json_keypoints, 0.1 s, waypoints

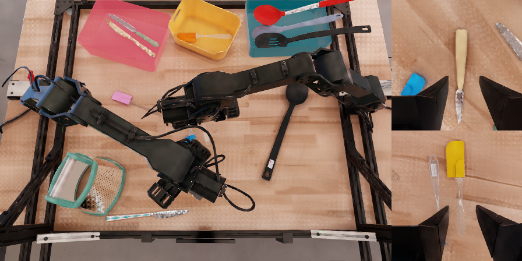R -48 3 59, 16 2 -99, 21 -98 1, 33. L -216 65 62, 0 0 -100, -76 64 0, 39. Camera -300 27 831, 27 0 -96, 0 -100 0
{"right": {"points": [-67.2, 0.4, 177.5, -53.2, 29.2, 58.9, -42.1, -23.0, 59.5]}, "left": {"points": [-216.4, 65.2, 182.0, -238.8, 83.9, 62.0, -194.0, 46.2, 62.1]}}

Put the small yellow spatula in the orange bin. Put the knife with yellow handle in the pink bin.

{"right": {"points": [-65.1, 0.2, 156.9, -52.4, 30.3, 38.3, -40.9, -22.7, 38.5]}, "left": {"points": [-216.4, 62.5, 161.7, -239.6, 79.9, 41.6, -194.4, 42.4, 41.8]}}
